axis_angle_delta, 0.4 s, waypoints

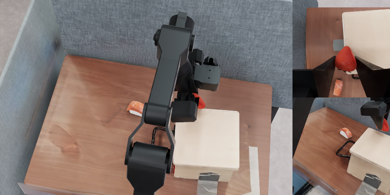R 403 -72 136, 3 -34 -94, -100 -2 -3, 33. Camera -189 -60 1107, 51 9 -86, 17 -98 0

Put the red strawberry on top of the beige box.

position: -3.4 -7.4 0.2; rotation: 0.00 0.11 -0.99 11.6; gripper: 2.8
